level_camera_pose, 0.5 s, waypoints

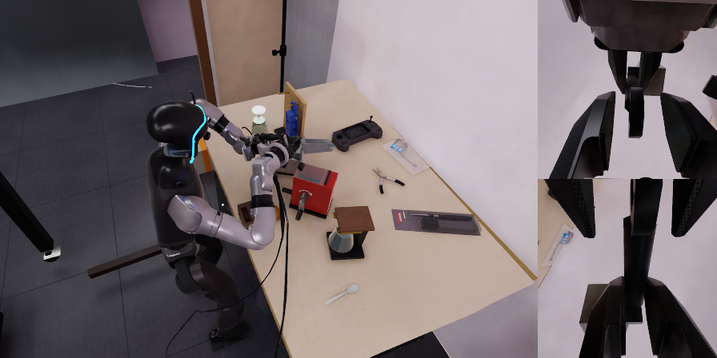R 87 703 736, 60 18 78, -27 -87 41, 15. L 35 728 747, 77 -46 -44, 28 86 -42, 35. Camera 965, 0 77 64, 100 0 0
R522676434560518578473413541015 L509682437577454456528586458035

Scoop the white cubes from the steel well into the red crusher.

R522676434560518578473413541000 L513680436576454453527587459000
